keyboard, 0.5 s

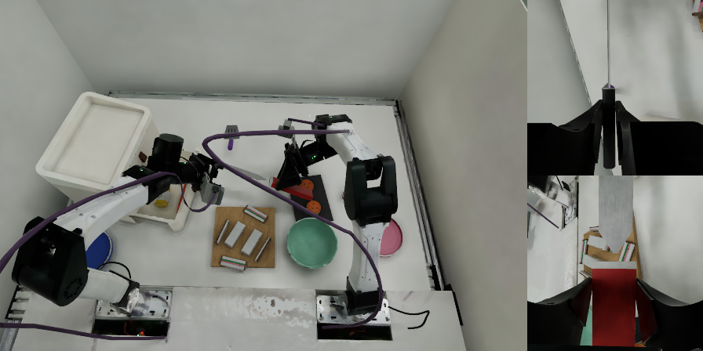R 63 826 422, -89 39 -24, 9 66 75, 50. L -122 792 453, 75 57 34, -30 75 -59, 14. Camera 963, 2 88 47, 100 -2 0

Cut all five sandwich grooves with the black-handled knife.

R> a3 r1 s1 x15 L> d1 r1 s1 x14
